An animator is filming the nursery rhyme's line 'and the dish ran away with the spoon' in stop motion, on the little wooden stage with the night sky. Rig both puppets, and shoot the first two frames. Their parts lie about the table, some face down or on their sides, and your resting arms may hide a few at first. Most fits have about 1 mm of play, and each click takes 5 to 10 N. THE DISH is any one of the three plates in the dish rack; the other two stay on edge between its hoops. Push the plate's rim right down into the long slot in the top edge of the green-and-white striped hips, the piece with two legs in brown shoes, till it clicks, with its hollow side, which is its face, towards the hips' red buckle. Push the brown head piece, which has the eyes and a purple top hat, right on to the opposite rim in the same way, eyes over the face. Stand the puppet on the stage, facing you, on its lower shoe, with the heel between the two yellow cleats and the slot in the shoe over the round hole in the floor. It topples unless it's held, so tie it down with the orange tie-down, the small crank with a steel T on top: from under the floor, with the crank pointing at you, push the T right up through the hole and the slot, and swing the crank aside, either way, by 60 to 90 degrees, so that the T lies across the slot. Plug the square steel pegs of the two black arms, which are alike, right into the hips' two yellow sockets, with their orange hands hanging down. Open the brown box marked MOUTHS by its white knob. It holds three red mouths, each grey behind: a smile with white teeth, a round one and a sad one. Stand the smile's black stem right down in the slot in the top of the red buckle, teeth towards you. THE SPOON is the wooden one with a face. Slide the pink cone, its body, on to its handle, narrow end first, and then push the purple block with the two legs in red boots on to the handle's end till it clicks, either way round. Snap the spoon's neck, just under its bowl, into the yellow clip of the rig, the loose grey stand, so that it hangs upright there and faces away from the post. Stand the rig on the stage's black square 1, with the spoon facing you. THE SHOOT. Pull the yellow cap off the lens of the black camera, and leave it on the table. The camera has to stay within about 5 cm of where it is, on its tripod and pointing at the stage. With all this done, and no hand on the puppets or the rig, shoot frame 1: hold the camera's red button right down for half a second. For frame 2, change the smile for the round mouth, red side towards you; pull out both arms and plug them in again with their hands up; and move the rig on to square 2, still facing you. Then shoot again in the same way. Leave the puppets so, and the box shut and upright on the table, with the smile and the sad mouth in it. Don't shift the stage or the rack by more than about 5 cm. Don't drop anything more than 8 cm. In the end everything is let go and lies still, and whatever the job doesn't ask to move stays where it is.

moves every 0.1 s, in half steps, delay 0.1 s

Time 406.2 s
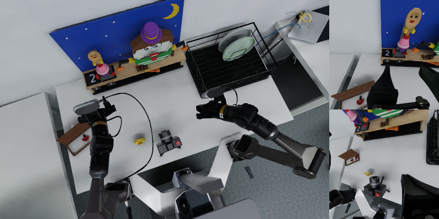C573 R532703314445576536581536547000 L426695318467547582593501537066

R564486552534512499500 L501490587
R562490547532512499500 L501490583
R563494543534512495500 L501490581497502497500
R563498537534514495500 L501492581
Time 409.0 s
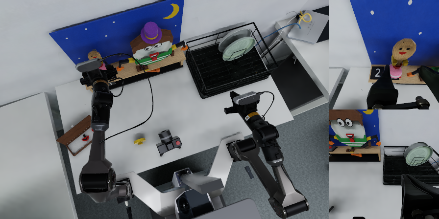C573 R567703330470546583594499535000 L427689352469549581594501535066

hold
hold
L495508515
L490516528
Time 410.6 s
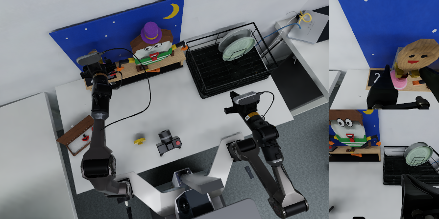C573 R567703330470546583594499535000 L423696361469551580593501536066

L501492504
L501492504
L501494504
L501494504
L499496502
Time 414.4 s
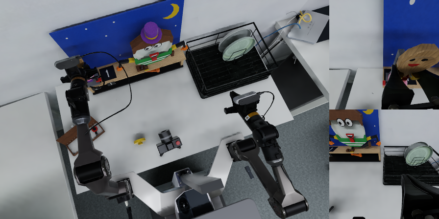C573 R567703330470546583594499535000 L406695355471555578594501534041

L495482509509500503490
L495480507509500503490
L496480505508500503490
L496480505508500503490
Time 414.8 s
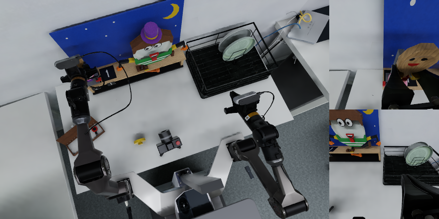C573 R567703330470546583594499535000 L406695355471553579594501534041

L496480505508500503490
L496480505508500503490
L497482503508500503490
L499482502506500502490
L500484500
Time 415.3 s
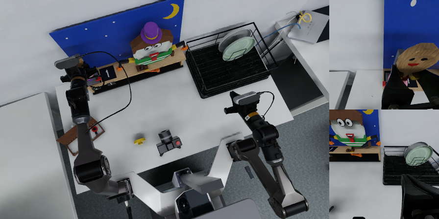C573 R567703330470546583594499535000 L405695356471553580594501534041

L500484500
L500484500
L500486500
L500486500
L500486500
L500488500
L501492498
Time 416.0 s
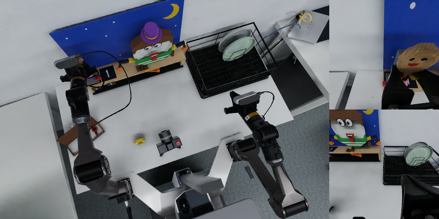C573 R567703330470546583594499535000 L405694356470552580594500534041

L501496498
hold
hold
hold
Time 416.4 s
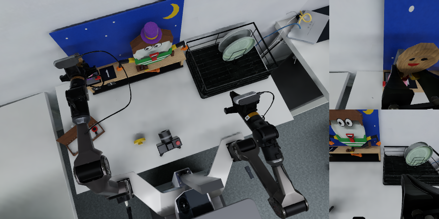C573 R567703330470546583594499535000 L405693356470551581594500534041

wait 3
L498506499503502499490
L496512499
L497516501
L499520502
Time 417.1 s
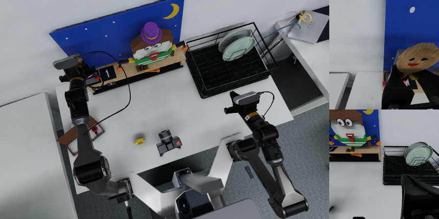C573 R567703330470546583594499535000 L404694356471550582594500534041

L502516501
L502512501
L502508501
L502506501
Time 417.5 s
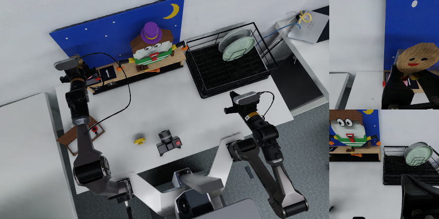C573 R567703330470546583594499535000 L404695356471550582594500534041

L502504501
L502504501
L500504500
hold
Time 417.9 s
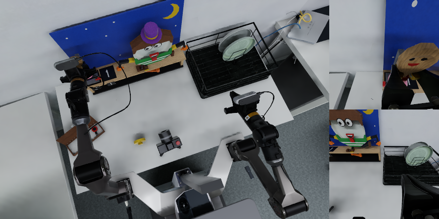C573 R567703330470546583594499535000 L405695356471550582594500534041

hold
hold
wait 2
R489494513508490488536 L500500500500500500525
R478488526516482478536 L501498498500500500525
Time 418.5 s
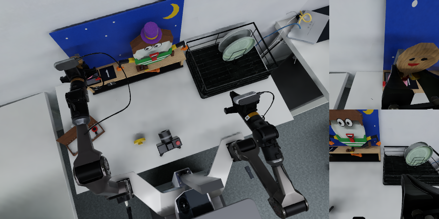C573 R567703330470547583594498535005 L405695356471550582594499534042

R468480536524474468527 L508488477500500500521
R463476538529472466508 L515494457492500497500
R461474539532472464500 L527500440489502496500
R461472539532472464500 L538504433487504495500
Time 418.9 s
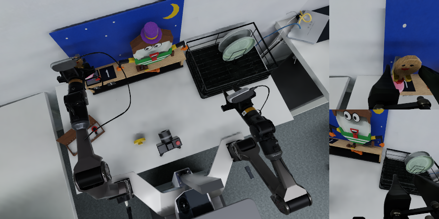C573 R562701337466542584586478546036 L406684352470542586594499533064

R464474536530476468500 L558512444489512496500
R468474531529478472500 L574518458492518497500
R471472528525482477500 L584524472494522498500
R469472527525482477500 L591528489500524500500
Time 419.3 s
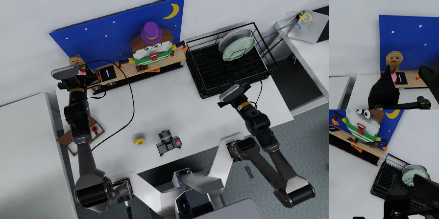C573 R558700342463538585574456552036 L416679343476538589596499527064

R467472529525482477500 L592530503504524499500
R469472527524484479500 L588532510506524500500
R467472529528482476500 L588536516508522501500
R463472532531482473500 L591538519512522502500
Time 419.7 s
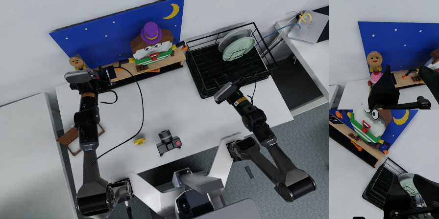C573 R554699346460535585564444553036 L427677343485529594599499516064

R470474525526484480500 L572542517506516502500
R467474529529484476500 L564546516506512502500
R463474532533484473500 L564550518508510503500
R457474538537482468500 L565560521511506506500
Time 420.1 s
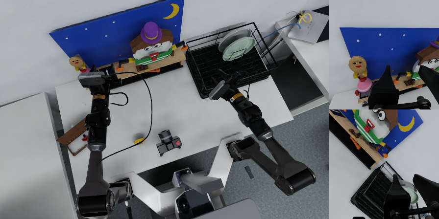C573 R549698351458530586550429549036 L438676346492517598600499508064

R454474541538482465500 L562570522512500508500
R451474542540484465500 L547594523507488515500
R451478542540484465500 L537614521503478520500
R453478543539488467500 L521626518497470527500
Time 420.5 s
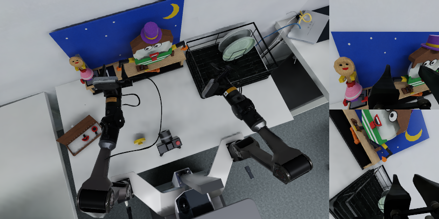C573 R543699358455524586528413540036 L447680348489502599599503511064

R451482544538488469500 L511628517494468530500
R451486544539488467500 L505628523489470530500
R451488542538490471500 L502628530488472530500
R462486531531492479500 L505610527486480523500
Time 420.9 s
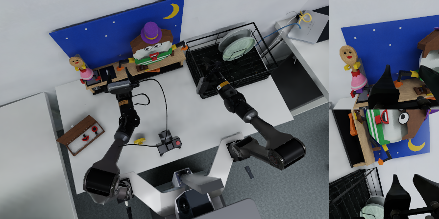C573 R535700367453517586505403522036 L446696351467494594592520533064

R459490532528494480500 L508606539486488516500
R458494536529494478500 L508600549487494512500
R459494532527494482500 L510590550486498510500
R456502540527494482500 L512574534485502505500
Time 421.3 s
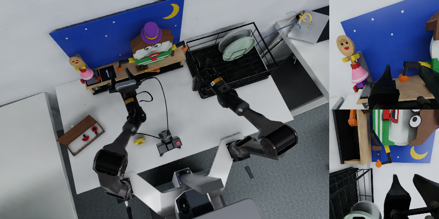C573 R530702373452512587490401509036 L445707356459493591587528541064

R450506546527496482500 L514554520487504502500
R449510548528496480500 L513544511489506502500
R455510539522496486500 L514542509489506502500
R463506532517496493500 L514544509487506502500
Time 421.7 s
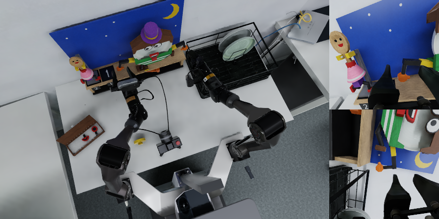C573 R523708380451508587478402497036 L445708358458492591586529542064

R470502525511498498500 L514546509487506500500
R474498520511498500500 L514540507487506500500
R478494515508498501500 L511528506490506499500
R479492512508498501500 L508518503494504500500
